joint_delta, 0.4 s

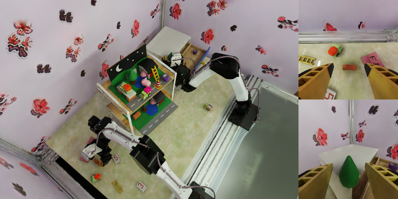R joints 19 124 60 77 63 -11, 498 -292 170, 71 -70 9, -70 -71 0, 70. L joints -2 139 119 -68 -44 -89, 473 415 67, 1 70 -71, 100 -2 0, 72. Camera 119 448 1024, 31 -42 -86, -81 -59 0

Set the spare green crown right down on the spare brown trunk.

R500500500499500500461 L500500500500500500499
